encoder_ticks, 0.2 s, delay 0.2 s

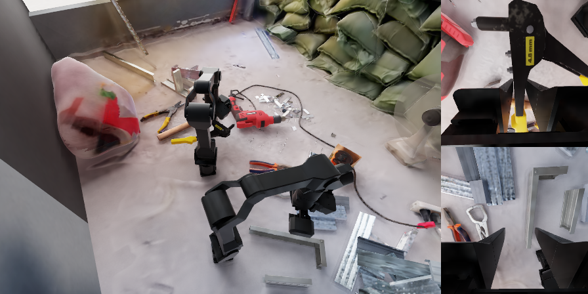R joints 10 84 71 -78 0 32, 238 -123 141, 0 0 -100, -38 -92 0, 52. L joints 74 77 53 -66 0 126, 56 367 85, 0 -1 -100, -78 -62 1, 16. Camera -39 -348 825, 11 60 -79, 98 -18 0
2162,2998,2858,1163,2046,2416,52,2892,2927,2655,1292,2047,3478,16

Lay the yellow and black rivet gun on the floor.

2162,2998,2858,1163,2046,2416,52,3176,2976,2716,1246,2064,3537,0
